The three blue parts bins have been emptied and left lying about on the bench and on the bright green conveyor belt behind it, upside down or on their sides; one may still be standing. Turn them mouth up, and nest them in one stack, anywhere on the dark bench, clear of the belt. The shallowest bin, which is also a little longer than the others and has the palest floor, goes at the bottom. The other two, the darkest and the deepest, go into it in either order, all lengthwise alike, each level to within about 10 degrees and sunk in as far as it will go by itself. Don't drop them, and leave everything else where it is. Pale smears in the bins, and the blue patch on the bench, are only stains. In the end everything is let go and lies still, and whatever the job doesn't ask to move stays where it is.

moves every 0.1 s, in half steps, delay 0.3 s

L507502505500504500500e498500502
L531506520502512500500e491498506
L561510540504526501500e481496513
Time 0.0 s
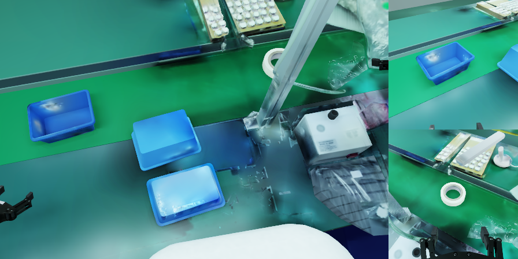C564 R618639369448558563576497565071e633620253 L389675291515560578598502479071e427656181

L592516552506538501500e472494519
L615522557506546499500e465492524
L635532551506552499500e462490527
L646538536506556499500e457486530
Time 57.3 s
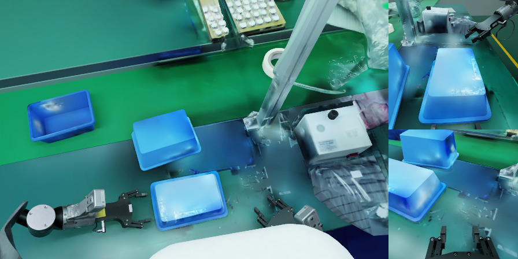C564 R546697287445541572579500561044e612620184 L467704287586547519522499402065e397638204

L527498499502492502500
L532500492500492502500
L534500492498492502500
L528500491498494502500
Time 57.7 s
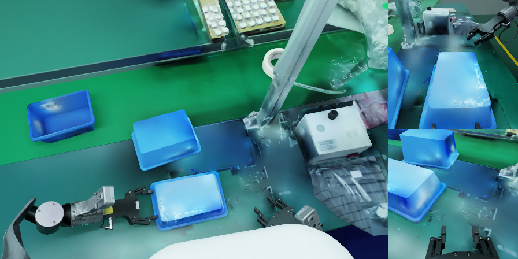C564 R546697287445541572579500561044e612620184 L472703289585548522524500403065e398639204

L530498492500492500500
L532500492500490502500
L534500490498490502500
L528498493498492500500
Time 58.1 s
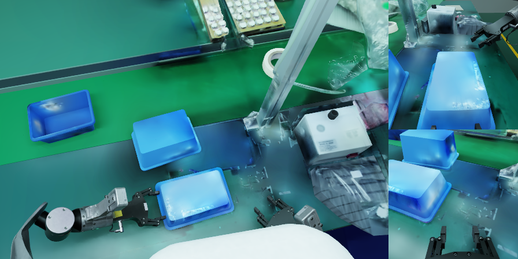C564 R546697287445541572579500561044e612620184 L477703289583549527531500405065e398639202

L528498493498492500500
L532500494500490502500
L538498493500488502500
L532498494498492500500
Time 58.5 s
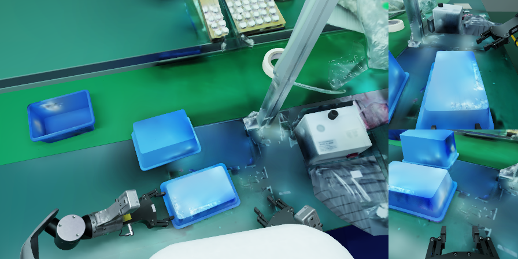C564 R546697287445541572579500561044e612620184 L482704288580551533538500408065e399639199

R497502504 L532498494498492500500
R495504507 L531500500500488500500
R495506507 L538498495498488500500
R495506505 L531498496498492500500
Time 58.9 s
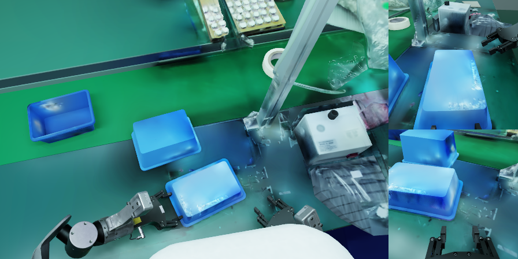C564 R546697288445541572579500561044e612621184 L487704289575553539546501411065e400641197

R495506507 L533496498498492500500
R494506509 L532498502498490500500
R494506509 L537496499498488500500
R497506506 L529496499500490500500
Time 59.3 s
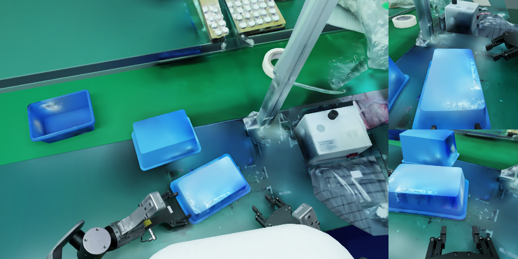C564 R545698289445541572579500561044e611623185 L492704289571554545553500415065e403644196

R497506507 L530496502500494500500
R495508507 L531498506498494502500
R492508509 L535496511498494500500
R495506505 L525494509
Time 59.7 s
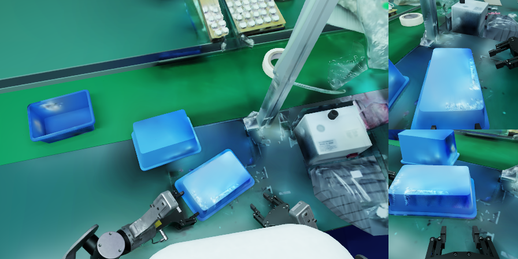C564 R544699290445541572579500561044e611625186 L497704290567555550559501420065e407647195

R497504507 L522494510
R497506507 L524498515500500502500
R494506509 L525496517
R495506507 L522496514500500500500
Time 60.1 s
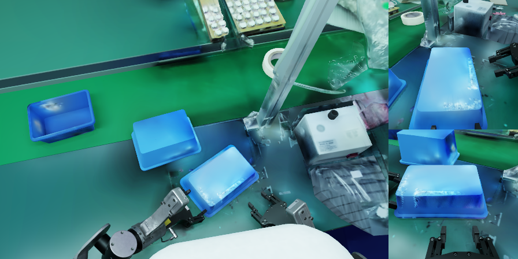C564 R543700292445541572579500561044e610627186 L501704291565556551562500421065e410651196

R495506505 L518498514498500502500
R497506506 L518498512
R497504506 L518494514
R497504506 L516496511
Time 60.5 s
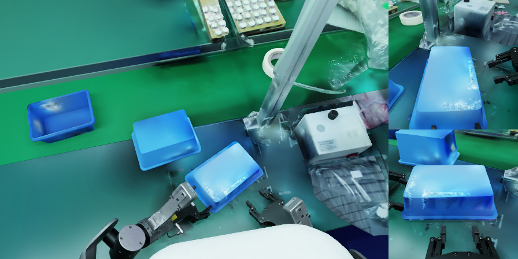C564 R542701293445541572579500561044e610629187 L505704294564557551562500421065e413654199

R497504506 L517498509
R497504504 L515498507500502502500
R497504504 L506496501
R498504502 L500490498
